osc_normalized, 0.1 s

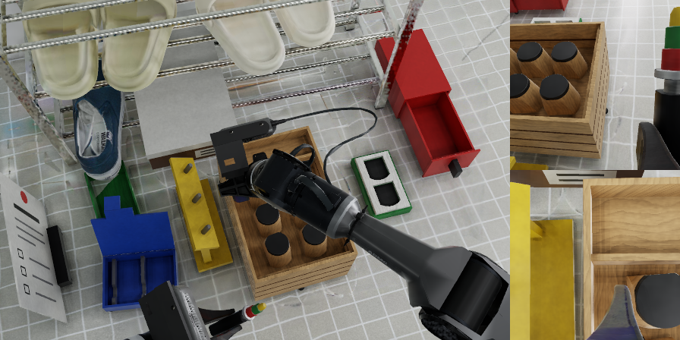R 407 -12 162, 46 3 -89, 7 -100 0, 54. L 172 83 228, 24 -82 -52, -97 -19 -15, 16. Camera 19 79 997, 43 -10 -90, -22 -98 0

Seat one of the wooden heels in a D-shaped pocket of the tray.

[0.006, -0.006, -0.027, 0.002, -0.002, 0.024, -0.08, 0.000, 0.000, 0.000, 0.000, 0.000, 0.000, 1.00]
